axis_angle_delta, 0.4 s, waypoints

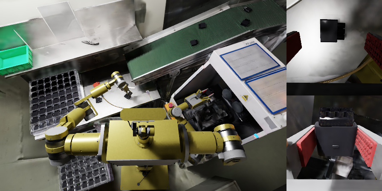R 428 -507 302, 48 -88 -4, -85 -48 22, 49. L 550 153 102, 14 -12 -98, -62 -78 0, 82. Camera -146 -1 1341, 47 0 -88, -1 -100 -1

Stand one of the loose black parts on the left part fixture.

right position: -2.0 -4.6 -0.2; rotation: 0.45 -0.65 -0.62 18.0; gripper: 0.7
left gripper: 8.3
